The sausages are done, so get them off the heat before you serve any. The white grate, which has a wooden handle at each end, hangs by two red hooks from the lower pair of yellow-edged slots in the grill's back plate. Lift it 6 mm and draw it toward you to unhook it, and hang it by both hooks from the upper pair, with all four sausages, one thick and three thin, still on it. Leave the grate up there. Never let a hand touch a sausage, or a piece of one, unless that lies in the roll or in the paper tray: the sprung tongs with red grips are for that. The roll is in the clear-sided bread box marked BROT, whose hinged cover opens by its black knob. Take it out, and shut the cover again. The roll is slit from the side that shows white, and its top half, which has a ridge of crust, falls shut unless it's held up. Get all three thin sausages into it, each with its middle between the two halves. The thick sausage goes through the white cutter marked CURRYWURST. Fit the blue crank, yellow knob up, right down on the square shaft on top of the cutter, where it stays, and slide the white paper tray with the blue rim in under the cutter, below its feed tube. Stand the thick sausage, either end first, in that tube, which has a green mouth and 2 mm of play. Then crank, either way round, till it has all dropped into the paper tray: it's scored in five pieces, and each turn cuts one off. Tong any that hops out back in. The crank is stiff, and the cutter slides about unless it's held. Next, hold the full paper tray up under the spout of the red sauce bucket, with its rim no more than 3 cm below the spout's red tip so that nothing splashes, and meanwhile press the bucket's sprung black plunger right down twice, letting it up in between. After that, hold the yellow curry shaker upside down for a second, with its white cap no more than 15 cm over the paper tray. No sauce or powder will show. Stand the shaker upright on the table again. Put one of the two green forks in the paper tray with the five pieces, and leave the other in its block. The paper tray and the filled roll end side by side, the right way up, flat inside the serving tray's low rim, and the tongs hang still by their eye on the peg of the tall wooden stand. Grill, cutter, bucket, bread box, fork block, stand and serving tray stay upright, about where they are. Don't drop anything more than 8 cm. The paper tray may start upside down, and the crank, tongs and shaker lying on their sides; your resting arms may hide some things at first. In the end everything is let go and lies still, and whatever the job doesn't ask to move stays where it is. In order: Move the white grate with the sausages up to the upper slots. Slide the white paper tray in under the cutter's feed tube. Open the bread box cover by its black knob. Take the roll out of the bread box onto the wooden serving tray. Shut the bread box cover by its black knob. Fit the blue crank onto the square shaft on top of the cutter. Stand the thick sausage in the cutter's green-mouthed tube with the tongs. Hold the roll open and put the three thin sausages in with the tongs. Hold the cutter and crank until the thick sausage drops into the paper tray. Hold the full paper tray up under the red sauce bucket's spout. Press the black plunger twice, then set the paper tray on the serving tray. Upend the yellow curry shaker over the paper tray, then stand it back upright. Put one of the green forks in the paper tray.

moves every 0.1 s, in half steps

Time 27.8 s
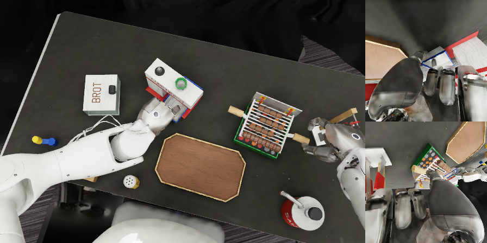C574 R594708296469594515457500410041e610632192 L493736320512594533550466580023e405661257

hold
hold
L493466489500500500523
L487430479500500500523
L463424501494492499510
L442428524489484496500
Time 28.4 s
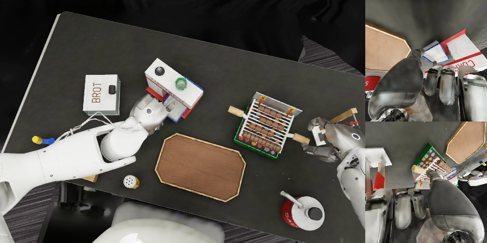C574 R594708296469594515457500410041e610632192 L487722319512595530546468583045e398654256

L437426529489482496500
L437426528487482497500
L437426529486484495500
L437428529488484495500
L439428529489482496500e471466480
